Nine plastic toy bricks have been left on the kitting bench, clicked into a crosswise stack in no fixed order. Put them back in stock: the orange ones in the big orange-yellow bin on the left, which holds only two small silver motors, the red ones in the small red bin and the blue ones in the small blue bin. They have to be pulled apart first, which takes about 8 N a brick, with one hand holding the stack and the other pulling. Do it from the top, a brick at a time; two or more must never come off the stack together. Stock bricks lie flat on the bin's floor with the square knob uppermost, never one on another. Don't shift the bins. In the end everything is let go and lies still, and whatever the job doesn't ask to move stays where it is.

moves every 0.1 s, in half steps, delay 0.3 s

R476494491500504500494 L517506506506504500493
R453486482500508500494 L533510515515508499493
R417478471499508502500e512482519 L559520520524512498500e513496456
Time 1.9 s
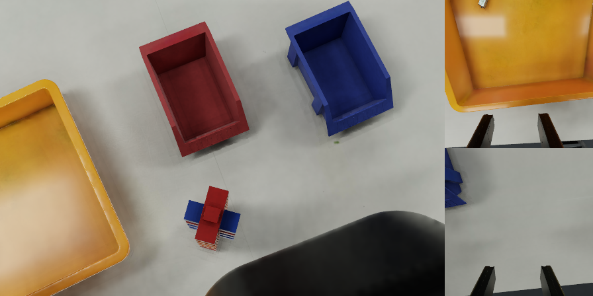C578 R596713311503600503596497527048e617665251 L417713247501600507593496536048e426670181

R397470463499512502500e520464538 L575524527530516499500e520496443
R393466459500510500500 L583528523535522498500
R392464459499510502500 L586526528539522498500
R389466460499512502500e483460579 L586524522539520498500
R389466460502512501500e466460590 L587520520542522497500
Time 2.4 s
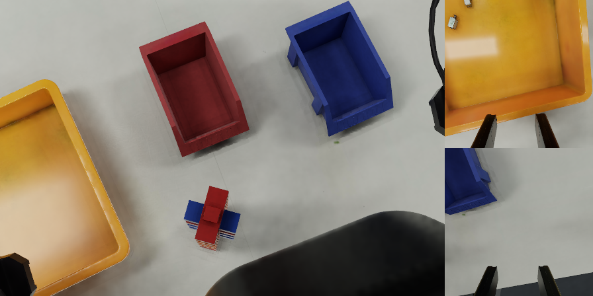C578 R578708304502600502599498515043e617661257 L430716253503596529597489524042e431670172

R389466460502510501500 L586512509541522499500
R387466459500510500500 L587504503540520500500
R385464458499510502500e410462590 L589492496540518500500
R386462461501510503500 L588486489540518500500
R388462462502512501500 L586476482540518500500
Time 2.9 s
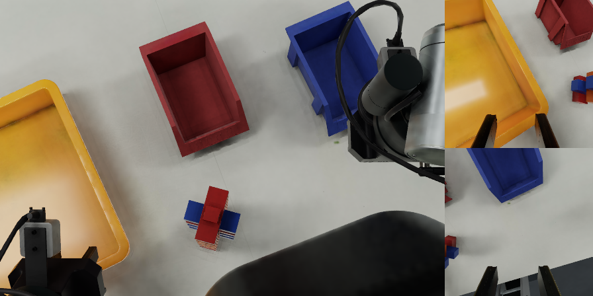C578 R549700292501600501600499499043e608654277 L452719260513577563599485497042e446670157

R385464458499512502500e379462554 L586474477540518500500
R387470459500512500500 L582476476540520500500
R387476459500512500500 L575478477539520498500
R401484458500510500500 L560482482533518498500
R415490465500510500500e409474502 L549486489527516497500
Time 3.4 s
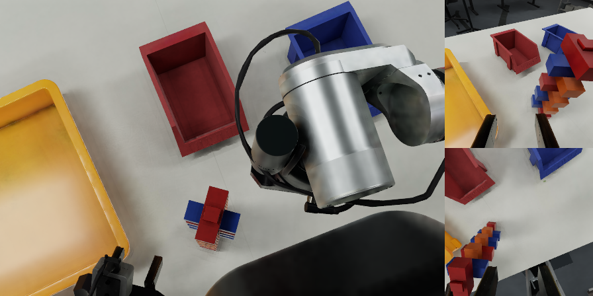C578 R519691281500600500599500485043e581646293 L475712258525545585597493475042e450662145

R439496475500506500500e437470502 L536492495520512497500
R459498484500504500500 L525494497516510498500
R479500492 L511498498509506499500
R493500497e493490502
Re499490504
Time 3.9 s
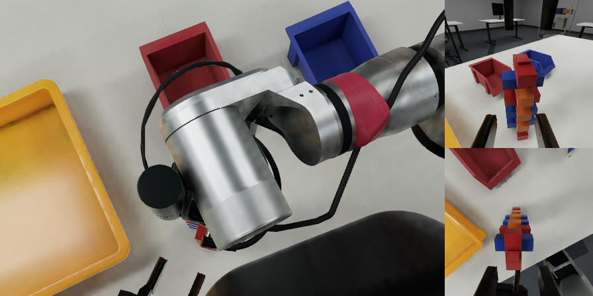C578 R498688273500600499597500475043e557641295 L488708255538521590592499462042e437660150

hold
hold
hold
R501524496 L508502514
R502550490 L515504527
